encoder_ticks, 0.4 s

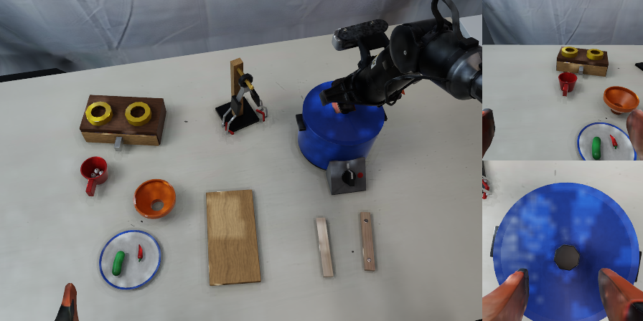R joints 6 102 -75 3 47 -1, 413 -252 159, 37 5 -93, 9 -100 -2, 50. L joints 0 0 0 -2 22 0, 174 278 185, 96 -11 -26, -11 -99 2, 100. Camera -9 39 743, 50 -11 -86, -21 -98 0
2115,3203,1199,2081,2587,2033,50,2053,2048,2049,2029,2299,2045,100

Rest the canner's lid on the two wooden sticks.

2121,3257,1170,2071,2580,2030,50,2053,2048,2049,2029,2299,2045,100
